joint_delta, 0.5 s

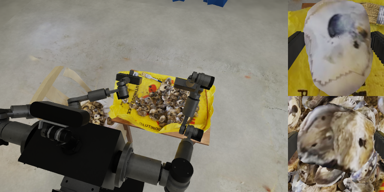R joints 155 -79 -88 -76 6 119 -3, 556 -381 168, 37 -2 -93, -6 -100 0, 65. L joints -132 -123 144 -42 25 69 -67, 641 -5 96, 73 0 -69, 0 -100 0, 57. Camera -84 -272 1069, 51 13 -85, 25 -97 0

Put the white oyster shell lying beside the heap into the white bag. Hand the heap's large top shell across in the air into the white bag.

R499498502499502502499459 L539545500372483562553459
